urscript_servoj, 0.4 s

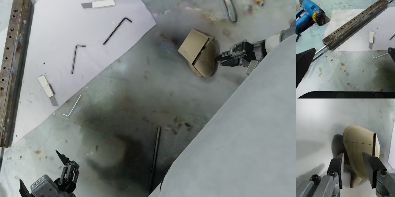R joints -95 30 -8 81 -48 14 21, 161 -309 55, 50 49 -71, 70 25 67, 30. L joints 114 -75 -31 -123 -9 15 0, 306 217 246, 81 -11 -57, -14 -99 -2, 101. Camera 119 49 1209, 11 -12 -99, -74 -67 0
servoj([-1.6652, 0.5209, -0.1422, 1.4215, -0.8399, 0.2361, 0.3698]) # right
rq_move(180) # right
servoj([1.9934, -1.3152, -0.5384, -2.1494, -0.1533, 0.2664, 0.0022]) # left
rq_move(0) # left

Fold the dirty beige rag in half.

servoj([-1.7629, 0.4068, -0.1187, 1.5206, -0.7782, 0.1974, 0.4101]) # right
rq_move(177) # right
